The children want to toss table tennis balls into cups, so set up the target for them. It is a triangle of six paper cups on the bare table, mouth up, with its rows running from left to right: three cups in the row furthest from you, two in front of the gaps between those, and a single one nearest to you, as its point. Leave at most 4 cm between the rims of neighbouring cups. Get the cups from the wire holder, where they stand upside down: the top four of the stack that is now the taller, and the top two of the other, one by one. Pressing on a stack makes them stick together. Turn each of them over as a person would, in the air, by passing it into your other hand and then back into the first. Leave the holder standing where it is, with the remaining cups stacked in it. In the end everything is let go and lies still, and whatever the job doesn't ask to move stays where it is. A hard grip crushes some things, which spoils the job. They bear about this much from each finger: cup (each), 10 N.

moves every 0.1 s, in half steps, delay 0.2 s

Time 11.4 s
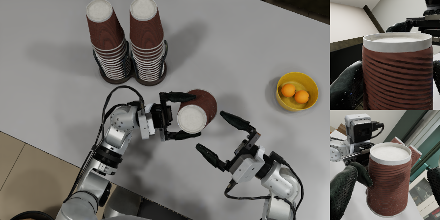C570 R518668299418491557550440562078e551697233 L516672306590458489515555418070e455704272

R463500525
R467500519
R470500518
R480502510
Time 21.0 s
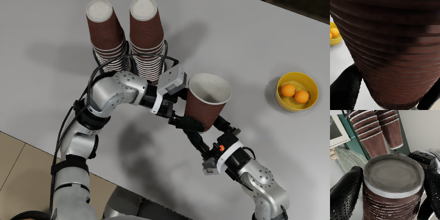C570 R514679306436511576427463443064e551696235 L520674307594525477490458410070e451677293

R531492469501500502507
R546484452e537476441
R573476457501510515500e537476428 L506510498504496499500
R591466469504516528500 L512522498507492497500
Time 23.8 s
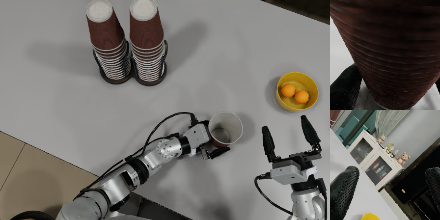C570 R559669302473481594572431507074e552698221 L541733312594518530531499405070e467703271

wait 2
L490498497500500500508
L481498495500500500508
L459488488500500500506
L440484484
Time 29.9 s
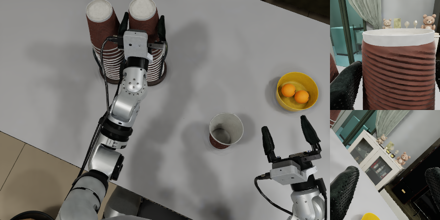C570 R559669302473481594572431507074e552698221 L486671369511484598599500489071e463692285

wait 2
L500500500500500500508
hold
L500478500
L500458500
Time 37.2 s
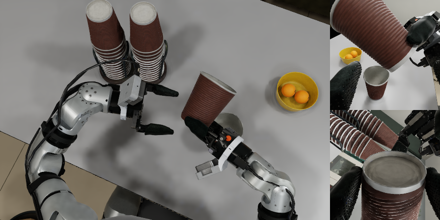C570 R512676306429511569448426458065e551694239 L506672308598512484486482403077e433680285

R510514505548506447500 L526506505463500527500
R506506504529504470500 L541508501478498515500
R501504502512502487500e519486482 L549508498488498509500
Re522482485 L547504499
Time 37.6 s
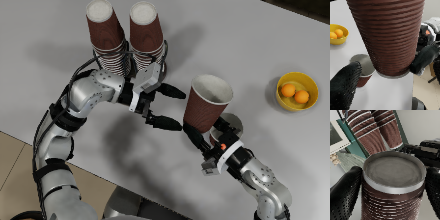C570 R514679306435511575428461443065e552695236 L511673308594524476488460409077e440674291

L539500502
R496498500 L527498504
L519496505
L509492507
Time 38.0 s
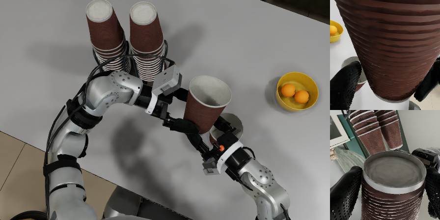C570 R514679306435511575427463442065e554694234 L519675306594525475488457410077e446675293

Re512488493 L505492507
Re510490494 L501492508
L500492506
L498492507
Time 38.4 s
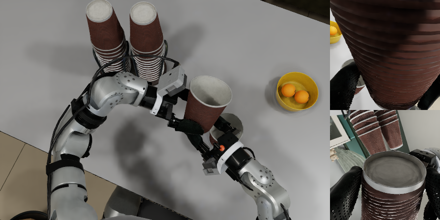C570 R514679306435512575427463443065e554693234 L520675306594525476488457410077e447675293

L498492507
L498492507
L500494504
L499496503
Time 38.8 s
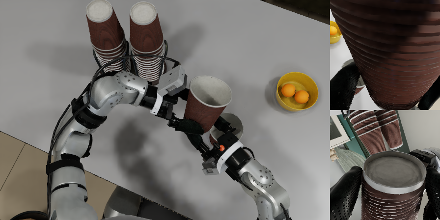C570 R514679306435511575427462443065e555693233 L520675307594525476489457410077e448675293

hold
hold
hold
L500500500500500500495
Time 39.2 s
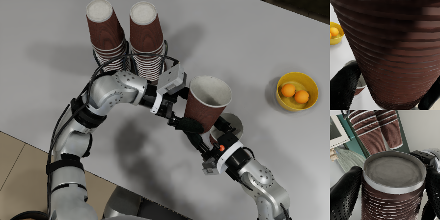C570 R514679306435511575427462443065e555692233 L520674307594525477489457410077e448675293

L500500500500500500495
L500500500500500500495
L500500500500500500495
L500500500500500500495
hold
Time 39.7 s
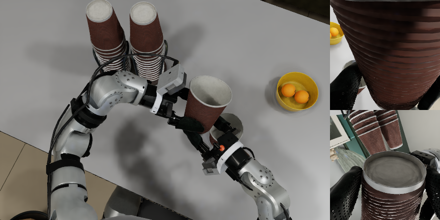C570 R514679306435511575427462443065e555692233 L520674307594525477489458410071e448675293

hold
hold
L500500500500500500508
hold
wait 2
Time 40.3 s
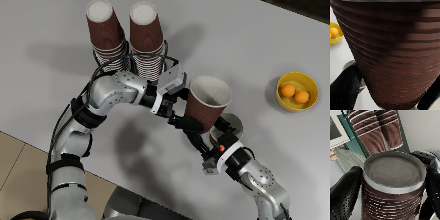C570 R514679306435511575427462443065e555692233 L520674307594525477489458410071e448675293

R506498493500500500510
R512498487500500500510
R530492467500500500507 L500500500
R543484451 L501500502
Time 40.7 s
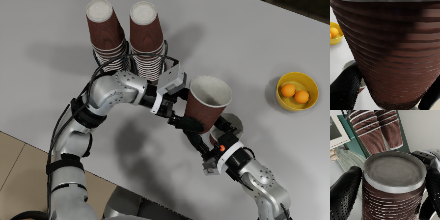C570 R515679306435512575427462443074e556692231 L520674307594525477489458410071e448675293

R572476453501508515500e525478431 L498510505504492500500
R590470466504516528500e515484432 L495522508508486499500
R623462491505530552500 L488552520521468498500
R648456512506542566500 L485574527531454497500
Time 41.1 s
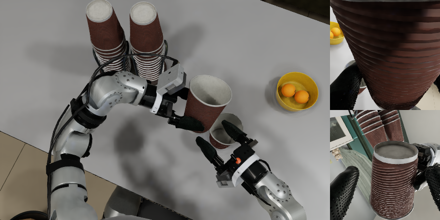C570 R526678298438509578427457447074e558690223 L519676308595527482494459409071e446678291

R657458519502546577500 L481590535542442497500
R655464518499544580500 L480594544548436497500
R609476510487528584500 L482598548548438497500
R566486505481510589500 L482604548546440497500
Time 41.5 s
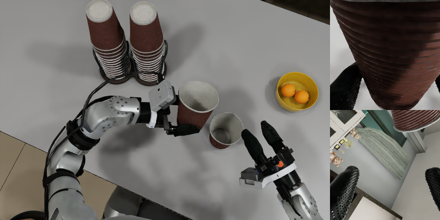C570 R550671301460487591439429463074e558691219 L515694314594528517524476406071e441691281

R525492499478492592500 L494608539538454498500
R509494496476484593500 L506614532532466499500
R500496496474482594500 L521610520520482501500
R497498497474480594500 L531608507511494502500
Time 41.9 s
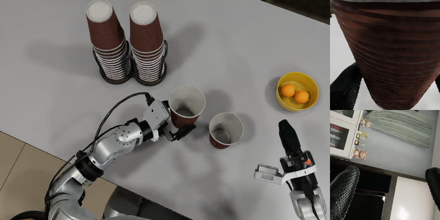C570 R559670302471482594483404476074e557692220 L513713323584520551553494415071e442702269

R497500499475480595500 L527586498
R495500498475480595500 L523566493
R495502498474480594500 L515540490
R495502498474480594500 L512526487
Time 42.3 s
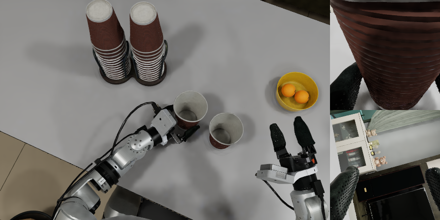C570 R560669302473480594539408492074e556694219 L516728326581518556557499418071e449706266

R493500498483486562500 L511512485
R493502498491492531500 L511504485
R495502498497496508500 L511504483
R497502497 L511504483
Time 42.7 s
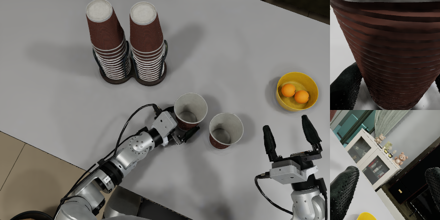C570 R559669302474480594572431506074e555694218 L517731326581518557558500418071e451706267

R497500497 L511504483
R497500497 L511504483
L509504486
L505504492
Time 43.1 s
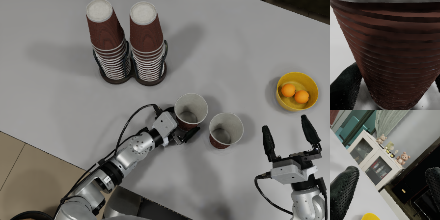C570 R559669302473481594573432507074e555694218 L517731325581518556557500418071e452706267

L502504495
L500502496
hold
hold
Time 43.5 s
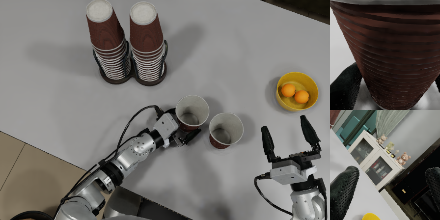C570 R559669302473481594573432507074e555694218 L518731324582517555556500417071e452706266

hold
L492500497498500501514
L484498491498500501507
L464490478500500500505
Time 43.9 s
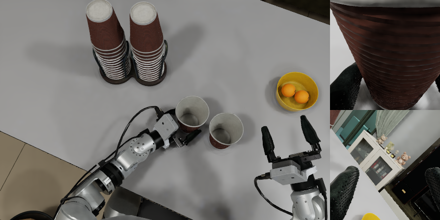C570 R559669302473481594573432507074e555694218 L518732324582518555556499417073e450706265

L447482469
L442450467
L447422469502498495500
L456382480506492493500
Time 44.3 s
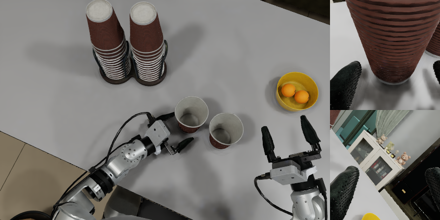C570 R559669302473481594573432507074e555694218 L509731318582521554555499416077e443706261

L460360492507486491500
L462352517515464488500
L457360538520446486500
L450370564524432484500
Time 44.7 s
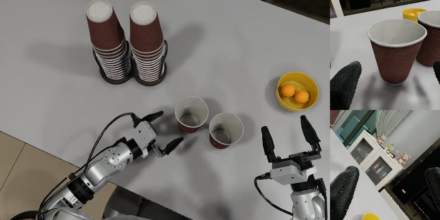C570 R559669302473481594573432507074e555694218 L502711316578515561562501421078e436704257

L443378580526428484500
L438390601524428484500
L433402616523430487500
L431414621520436490500
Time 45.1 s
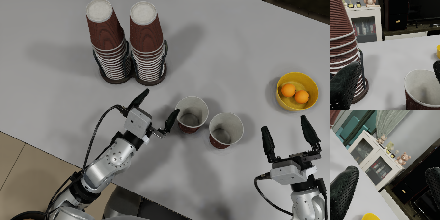C570 R559669302473481594573432507074e555694218 L495688329548497587587502452078e443705262

L431426616516440492500
L448452582509456496500
L464474552506472498500
L479490523504486499500
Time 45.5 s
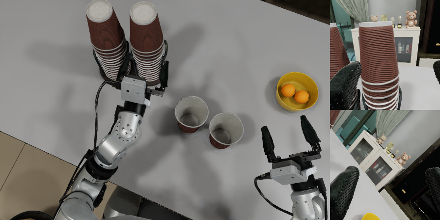C570 R559669302473481594573432507074e555694218 L486674348517485597599500483078e453703273

L489490511504492499500
L495490504
L496490501
L496490501
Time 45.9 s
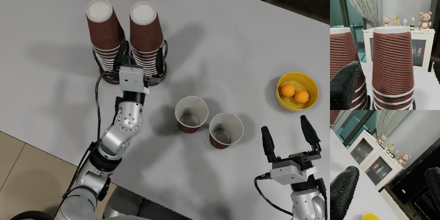C570 R559669302473481594573432507074e555694218 L484674350512485598599501488078e455702275

L498490501
L498490501
L498494501
hold
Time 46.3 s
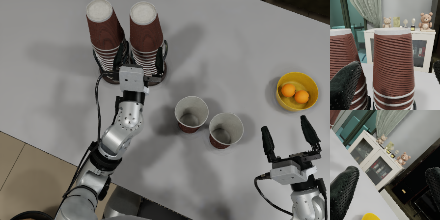C570 R559669302473481594573432507074e555694218 L484673350511484598599501489078e455701275

hold
hold
hold
L500504528
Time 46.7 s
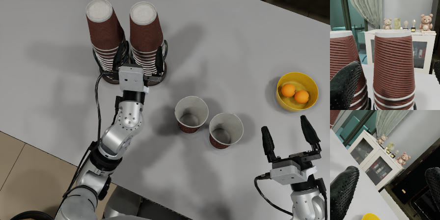C570 R559669302473481594573432507074e555694218 L484673350511484598599500489078e455701276

L502510555
L505512573
L503512574
L503508563
L501508553
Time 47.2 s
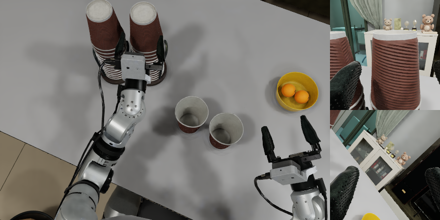C570 R559669302473481594573432507074e555694218 L485673361511484598599500489078e457698280

L500506539
L501502532
L500500517
L501498508
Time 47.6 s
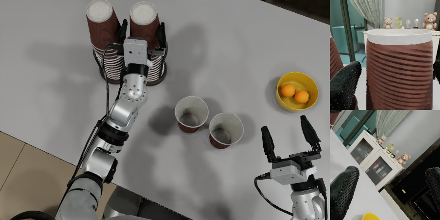C570 R559669302473481594573432507074e555694218 L485675368510485598599500490078e459694284

hold
L500496500
L500494500
L500494500
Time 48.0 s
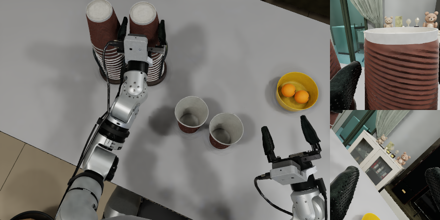C570 R559669302473481594573432507074e555694218 L485675369510485598599500490078e460693285

L500494500
L502494499
L502496499
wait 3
L500500500500502500495
L500500500500502500495
L500500500500500500495
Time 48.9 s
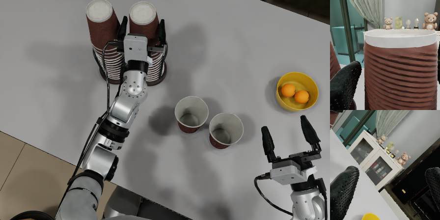C570 R559669302473481594573432507074e555694218 L485675370510484598599500489076e460693285

L500502500499500498495
L500502500499500498495
hold
hold
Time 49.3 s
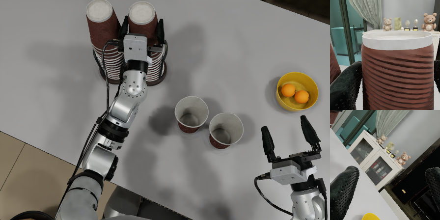C570 R559669302473481594573432507074e555694218 L485674370511484598599501489070e460692285

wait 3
L500482500
L500460500
L500414500
L496380501
L497374497
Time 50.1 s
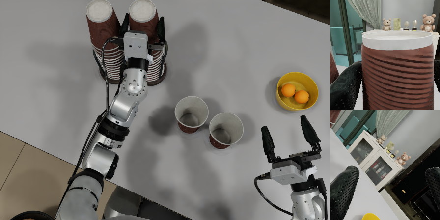C570 R559669302473481594573432507074e555694218 L486668370512483598599500488070e461689287

L495386493497502503500
L499432458502514506500
L503468424509526507500
R497500499 L516494380521542509500
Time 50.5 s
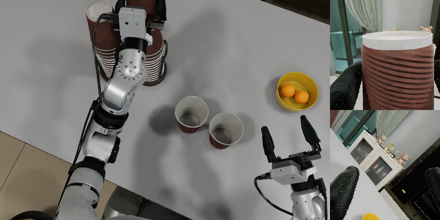C570 R559669302473481594573432507074e555694218 L486646368513482597599500486070e460683291

R496502500500498500500 L521496359529552508500
R471502496496484500500 L536512360534562510500
R447502495492472501500 L550524369538568509500
R418502493488458502500 L564540383542574509500
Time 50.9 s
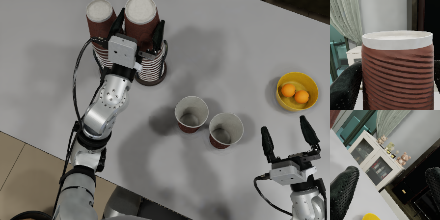C570 R558669301471481594572431509074e555694218 L489649347541472587591509460070e451691285

R405502492489452504500 L572548391544576509500
R399506489487448505500 L571554400547574510500
R399506487484446504500 L568562403545574511500
R399506487484446504500 L568570403543574511500
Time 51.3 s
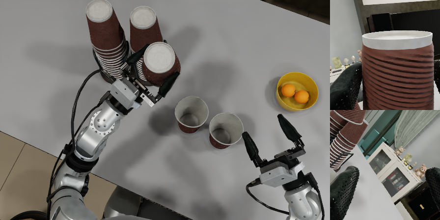C570 R543669300448486584568433531074e556693220 L501657328575458551564526428070e443699275

R399508487482448505500 L566578404541574512500
R404508496485456506500 L553570422535560512500
R412506504487464505500 L542560437528548511500
R423500517493478503500 L522540464516528507500
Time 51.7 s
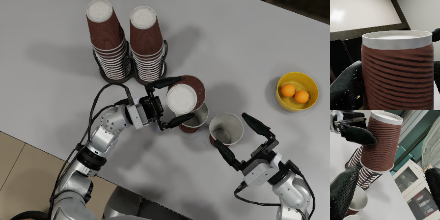C570 R526669298425491566555437555074e557692225 L513667311590456503527548417070e446701273

R433498526494488502500 L511522483506512504500
R447500529 L501510497
R458502529
R470502522 L499504503
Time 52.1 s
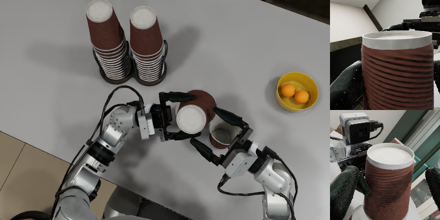C570 R514668302419491557550440562074e556692233 L516672306591459489515555418070e449701275

R477500518 L499504503
R487502509
R491500505
R494500502
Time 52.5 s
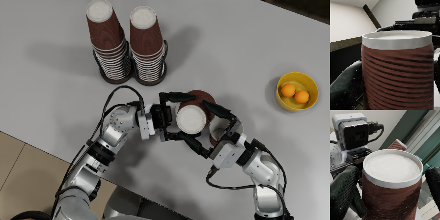C570 R511668304419492558550441563074e555692235 L516672306591459489515555418070e449701275

R494500502
R494498502
R497498503
R499500503
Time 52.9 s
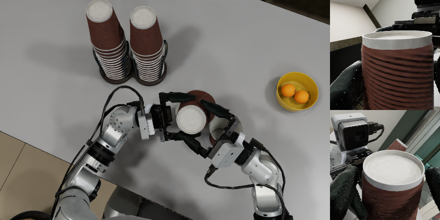C570 R510668304419492558550441563074e554692236 L516672306591459489515555418070e449701275

R498500501
hold
hold
hold
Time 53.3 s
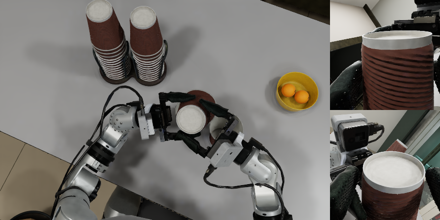C570 R510668304419492557550441563074e554692236 L516672306591459489515555418070e449701275

R500500500500500500495
R500500500500500500495
R501500502500500500495
R500500500500500500495
R500500500500500500495
R500500500499500498495
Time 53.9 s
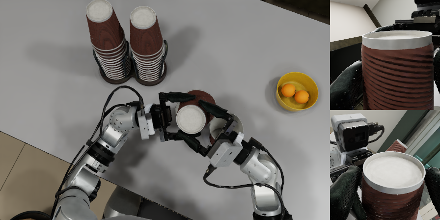C570 R510668304419492557550441563067e554692236 L516672306591459489515555418070e449701275

hold
hold
hold
hold
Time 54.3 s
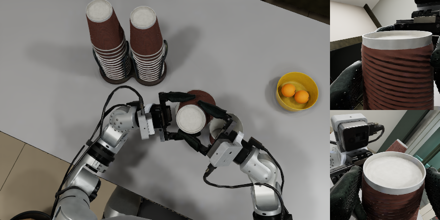C570 R510668304418492557550441563065e554692236 L516672306591459490515555418070e449701275

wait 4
L496500500500502500508
L489502500500502500508
L464508501499500498506
L441512503
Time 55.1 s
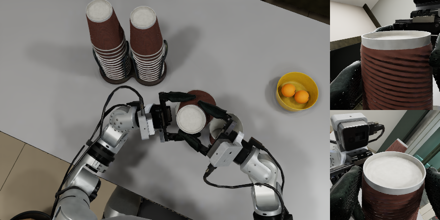C570 R510668304418493558550440563065e555692236 L516673306591460488514555418077e448701274

R502502499510502492500 L431512505494500502500
R503504501517502483500 L433506504491502505500
R503510501539502462500 L455498505476504516500
R506518504552504446500 L475492507463506525500
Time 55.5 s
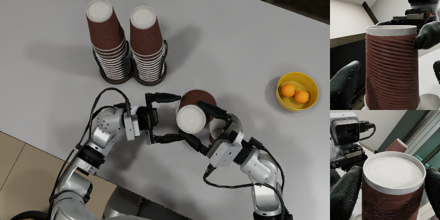C570 R510668304419493558548435560065e555692236 L506677306592462490512553416078e442700272

R505524502564504433500 L490488508455510532500
R505524502568504427500 L495488508449510535500
R505524502572504425500 L497488510447508535500
R505524502572504425500 L497486510450508536500
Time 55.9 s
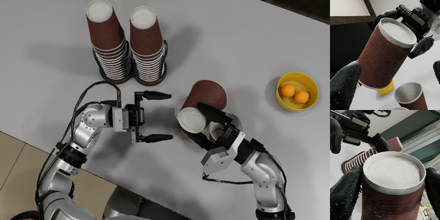C570 R511671305420502560520407530065e555691237 L502676307597478492500534406078e433695273

R510522503574504424500 L502488510450508536500
R510522505574506424500 L505490509448506537500
R510522505571506423500 L509492507446506538500
R510520505572506425500 L511494506447506540500
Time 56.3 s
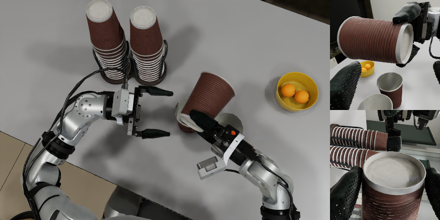C570 R512674305424510564476404487065e555690237 L503674308599497490490505401078e429685279

R510520503572506425500 L512496508447506540500
R510520503570506426500 L511500511447504542500
R508516503559506437500 L518504508453502535500
R506510504549504449500 L526506505461502528500
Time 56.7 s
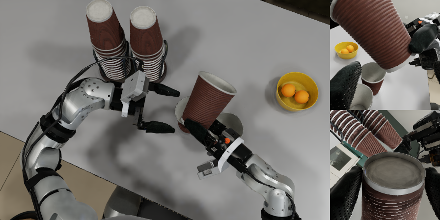C570 R513678306431513571439437452065e555692236 L506672308597517482486475404078e433676287

R506506504528502472500 L540508499476500516500
R501506502512500487500 L549508498488498507500
L548504497
Re513488491 L542498499
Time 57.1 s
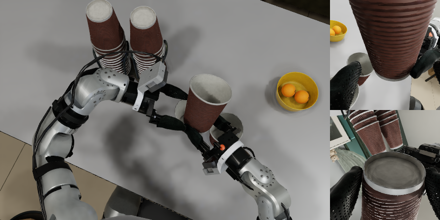C570 R514679307435512575427463443065e555692234 L513674307594525476488458410078e440672292

Re515484490 L529492504
R497500497 L521492505
R496498500 L510492505
L504492505
